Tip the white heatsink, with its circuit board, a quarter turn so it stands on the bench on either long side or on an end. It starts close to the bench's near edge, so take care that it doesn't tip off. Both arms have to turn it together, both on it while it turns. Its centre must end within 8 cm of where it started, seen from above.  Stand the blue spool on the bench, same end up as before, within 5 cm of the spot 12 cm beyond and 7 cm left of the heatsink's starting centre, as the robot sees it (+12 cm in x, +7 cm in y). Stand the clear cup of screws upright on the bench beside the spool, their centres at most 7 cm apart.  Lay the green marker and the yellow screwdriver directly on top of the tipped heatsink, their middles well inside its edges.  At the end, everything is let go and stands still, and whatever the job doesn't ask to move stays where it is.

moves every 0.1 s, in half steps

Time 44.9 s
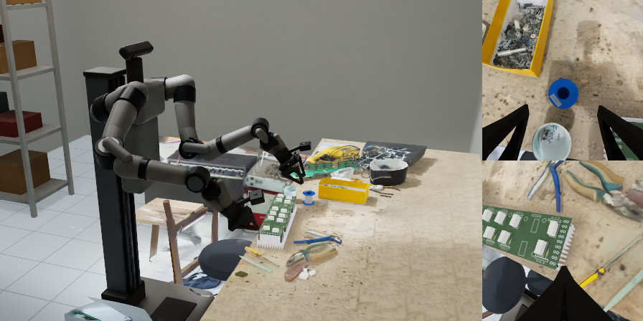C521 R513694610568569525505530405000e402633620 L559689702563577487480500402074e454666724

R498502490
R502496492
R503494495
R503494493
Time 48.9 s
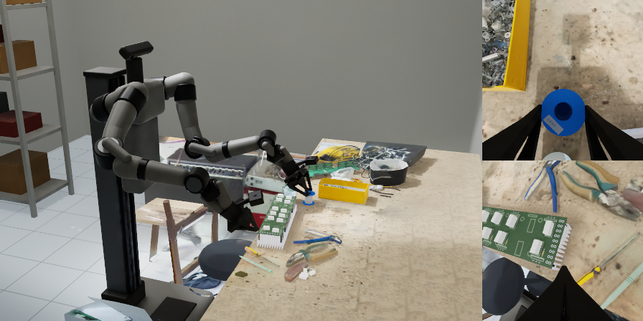C521 R513694609569568525504530405000e402633620 L565703700559577476463499407045e459667732

L507448470499518497490
L515440458501528494490
L518442449499536493490
L516460443498538495490
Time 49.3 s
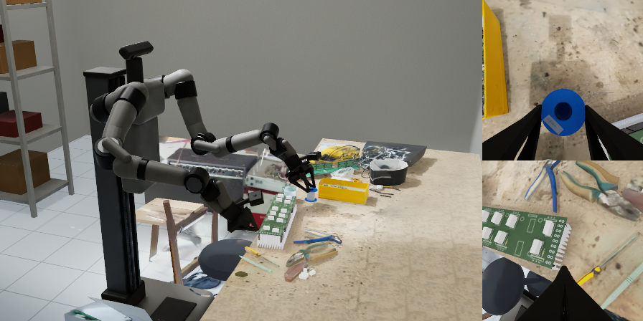C521 R513694609569568525504530405000e402633620 L566695690552576462444497417045e465663736

L518472447499538493490
L519476440500538491490
L519478436497538492490
L518490438497536492490
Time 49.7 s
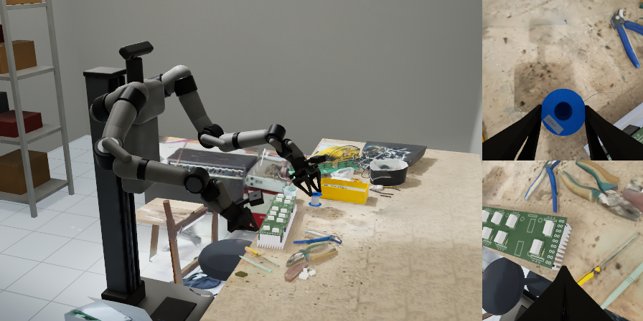C521 R513694609569568525504530405000e402633620 L568695680543575450426497433045e471657739

L516498443499532493490
L510498460501522494490
L512498470498512495490
L513500473498508495490
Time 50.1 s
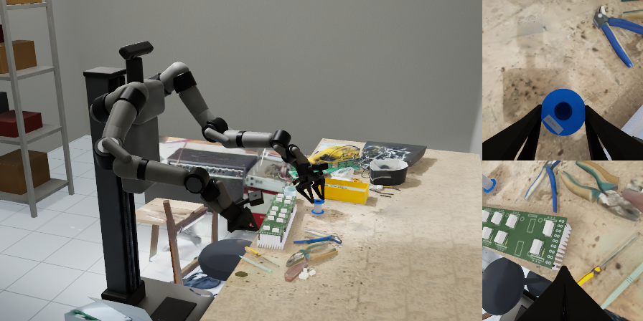C521 R513694609569568525504530405000e402633620 L569699672534574442415498447045e476650738

L509502476498506495490
L511496481498504495490
L512490488498502495490
L511488490499502493490
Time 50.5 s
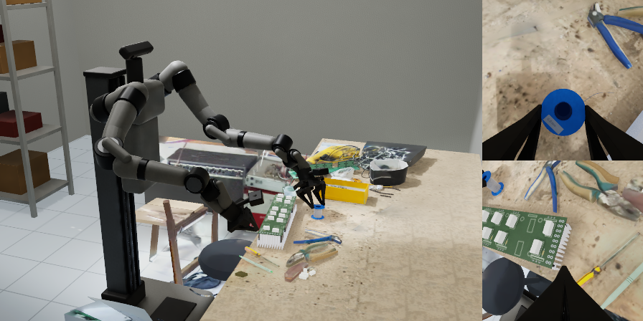C521 R513694609569568525504530405000e402633620 L569702669532574441414497449045e477647736

L511494492
L509496495
L508498497
L508498497
